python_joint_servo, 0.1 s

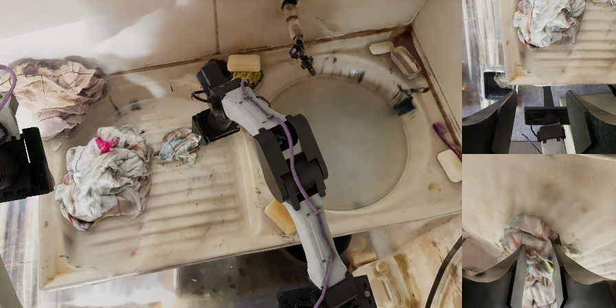R joints 17 137 104 -44 -9 91, 461 -18 -15, 15 22 -96, -94 -27 -21, 28. L joints 11 84 111 -88 6 10, 269 271 316, 49 -1 -87, -1 -100 1, 57. Camera -10 -13 946, 39 -7 -92, -19 -98 0
right.servo_j([0.304, 2.394, 1.814, -0.774, -0.166, 1.597])
right.gripper.move(0.028)
left.servo_j([0.197, 1.473, 1.939, -1.539, 0.103, 0.173])
left.gripper.move(0.057)

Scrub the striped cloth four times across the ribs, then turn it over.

right.servo_j([0.273, 2.580, 2.057, -0.883, -0.087, 1.559])
right.gripper.move(0.018)
left.gripper.move(0.058)
